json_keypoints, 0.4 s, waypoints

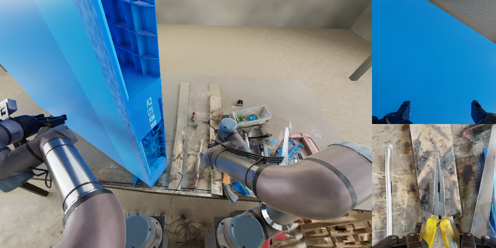R 408 -174 89, -1 0 -100, -21 -98 0, 48. L 382 579 465, 83 -1 -56, 2 100 0, 87. Camera -63 33 990, 62 -1 -78, 1 -100 2
{"right": {"points": [408.8, -174.0, 208.5, 415.5, -140.8, 88.4, 400.8, -207.7, 88.6]}, "left": {"points": [282.8, 580.3, 531.8, 383.2, 632.4, 464.7, 381.2, 525.0, 464.5]}}

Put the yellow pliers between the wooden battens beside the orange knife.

{"right": {"points": [557.1, -128.9, 215.8, 558.4, -115.7, 95.8, 554.3, -143.3, 95.9]}, "left": {"points": [282.8, 580.3, 531.8, 383.2, 632.4, 464.7, 381.2, 524.9, 464.5]}}
